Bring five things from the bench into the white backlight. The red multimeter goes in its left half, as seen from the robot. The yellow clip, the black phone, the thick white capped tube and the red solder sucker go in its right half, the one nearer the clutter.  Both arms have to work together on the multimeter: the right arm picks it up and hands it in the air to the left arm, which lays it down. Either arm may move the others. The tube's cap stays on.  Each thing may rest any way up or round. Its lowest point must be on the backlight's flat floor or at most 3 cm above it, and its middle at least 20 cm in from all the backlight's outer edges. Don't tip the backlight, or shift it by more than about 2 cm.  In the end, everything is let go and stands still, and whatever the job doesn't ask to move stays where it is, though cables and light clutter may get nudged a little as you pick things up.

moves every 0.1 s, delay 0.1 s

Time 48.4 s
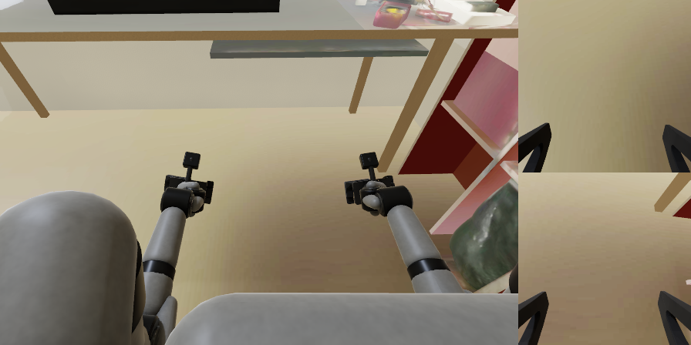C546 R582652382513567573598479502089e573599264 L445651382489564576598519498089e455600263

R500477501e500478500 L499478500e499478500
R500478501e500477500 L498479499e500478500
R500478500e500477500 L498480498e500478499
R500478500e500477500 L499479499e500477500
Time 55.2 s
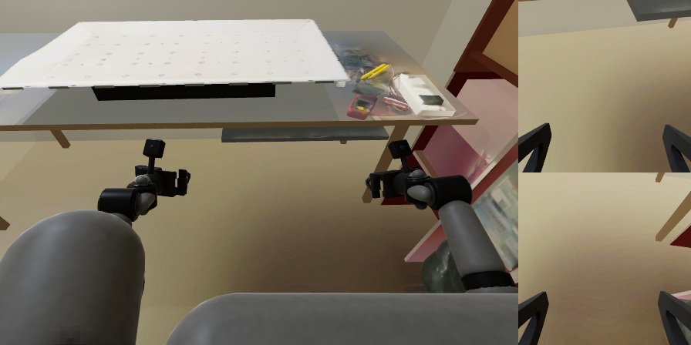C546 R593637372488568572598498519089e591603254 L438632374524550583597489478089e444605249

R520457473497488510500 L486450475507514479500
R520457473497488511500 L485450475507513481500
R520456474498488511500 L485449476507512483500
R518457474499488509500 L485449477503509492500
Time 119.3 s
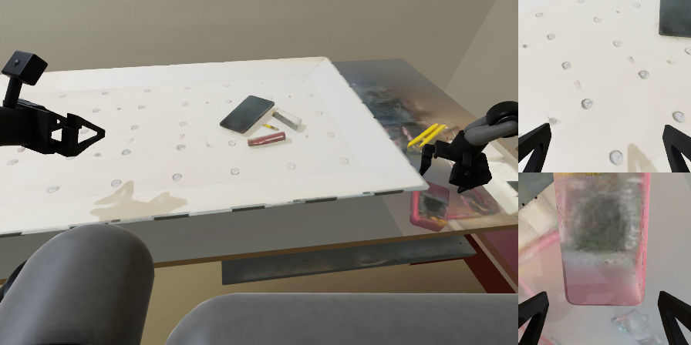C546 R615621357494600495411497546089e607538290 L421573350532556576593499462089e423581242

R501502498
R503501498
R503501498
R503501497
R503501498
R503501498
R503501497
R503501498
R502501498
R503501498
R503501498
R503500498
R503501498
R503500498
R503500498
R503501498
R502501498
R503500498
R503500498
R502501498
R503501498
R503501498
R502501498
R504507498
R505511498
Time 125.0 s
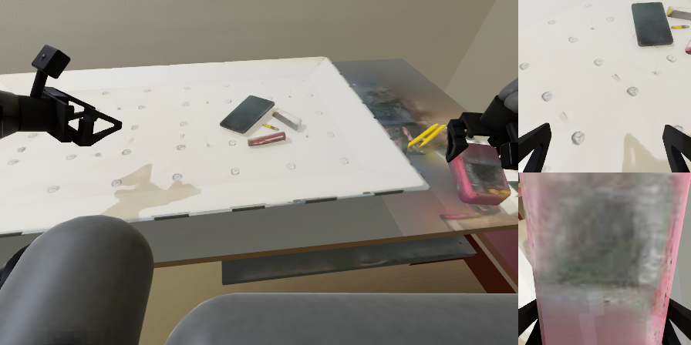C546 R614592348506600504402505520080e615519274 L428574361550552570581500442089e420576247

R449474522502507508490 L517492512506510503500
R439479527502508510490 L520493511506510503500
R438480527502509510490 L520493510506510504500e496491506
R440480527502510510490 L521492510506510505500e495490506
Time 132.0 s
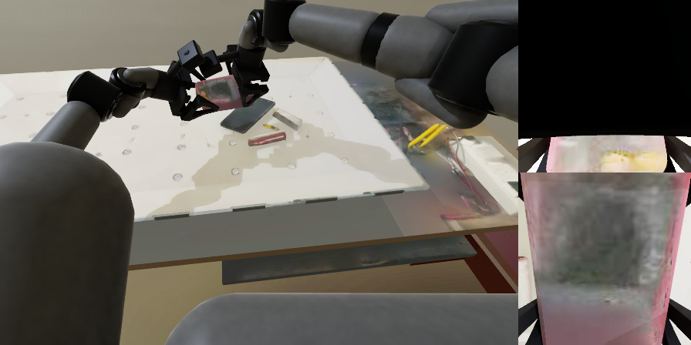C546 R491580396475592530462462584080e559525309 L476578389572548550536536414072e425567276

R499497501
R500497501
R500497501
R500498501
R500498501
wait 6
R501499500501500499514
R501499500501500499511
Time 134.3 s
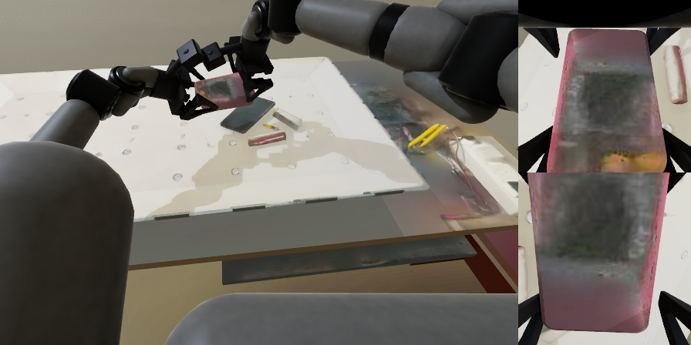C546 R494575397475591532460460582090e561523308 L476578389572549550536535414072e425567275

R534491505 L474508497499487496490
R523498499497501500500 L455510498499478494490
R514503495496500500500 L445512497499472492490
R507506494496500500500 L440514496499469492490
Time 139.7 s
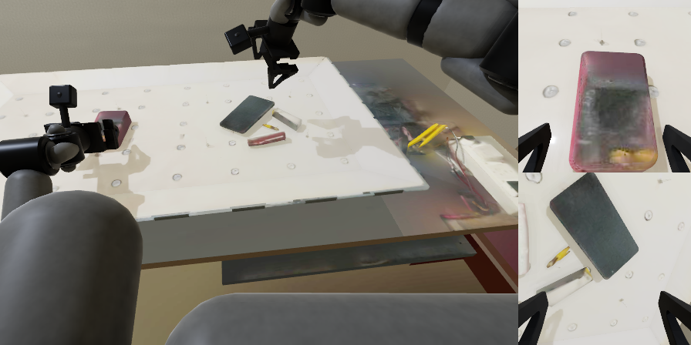C546 R506569400475591534462459583090e568520307 L403595379489544589599499513089e437592260

R500503498 L502484485
R500503498 L502490489
R501503499 L503495492
R501503499 L502501495
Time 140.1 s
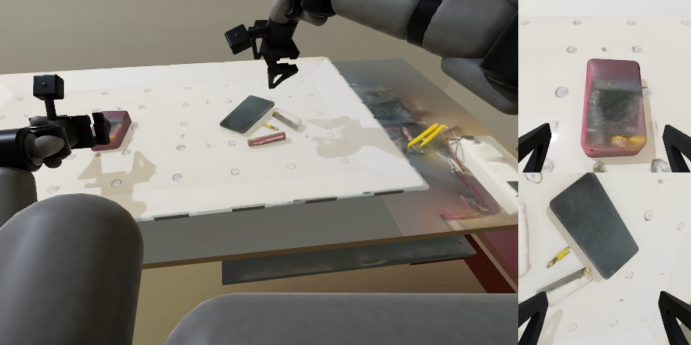C546 R506569400475591534462459583090e568520307 L403588374489544589599499513089e436592258

R500503498 L501502498
R500503498 L501504499
R501503499 L501504499
R501503499 L501504499
R500503498 L501503499
R500503498 L501503499
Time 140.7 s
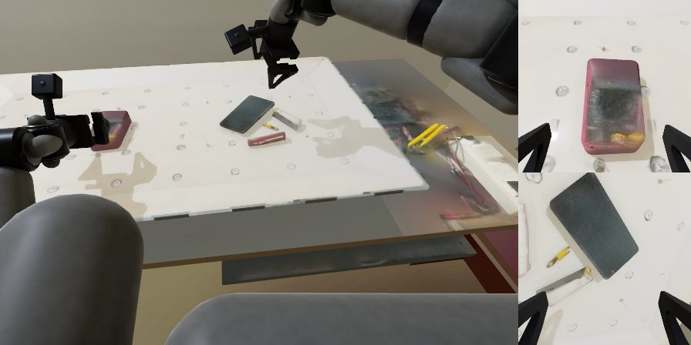C546 R506569400475591534462459583090e568520307 L403588374489545589599499513089e436592258

R501503499 L501503499
R501503499 L501502499
R500503498 L501502499
R500503498 L501502499
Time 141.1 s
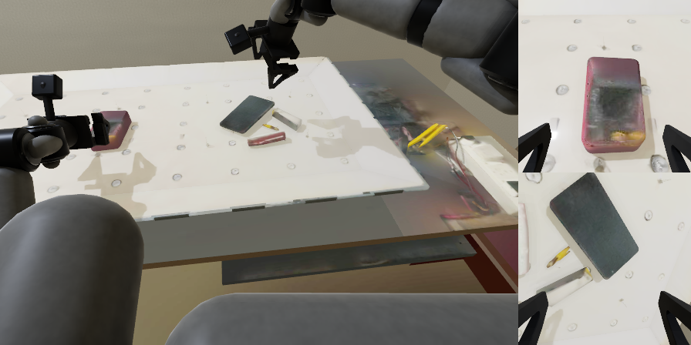C546 R506569400475591534462459583090e568520307 L403588374489545589599499513089e436592258

R501503499 L502502500
R501503499 L502501500
R500503498
R500503498
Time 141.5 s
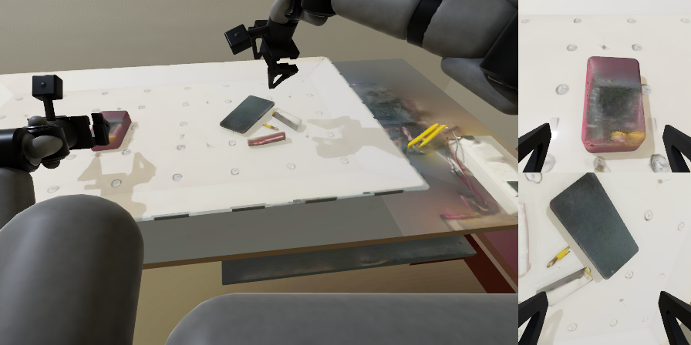C546 R506569400475591534462459583090e568520307 L403588373489545589599499513089e436592258

R501503499
R501503499
R500503498
R500503498
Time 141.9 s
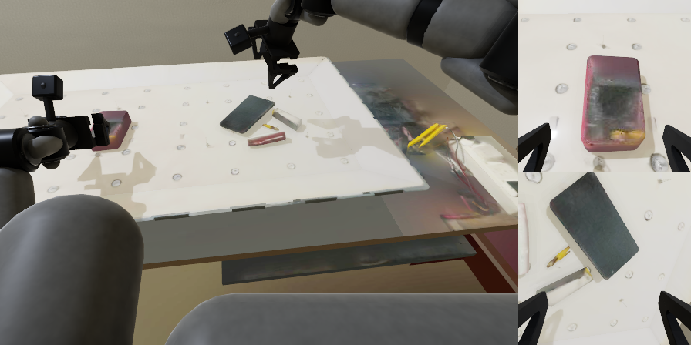C546 R506569400475591534462459583090e568520307 L403589373489545588599499513089e436592258

R501503499
R501503499
R501503499
R500503498
R500503498
R500503498
R501503499
R501503499
R500502499
R500502498
R500502498
R500502499
R501502499
R500502499
R500502499
R500502498
R500502499
done
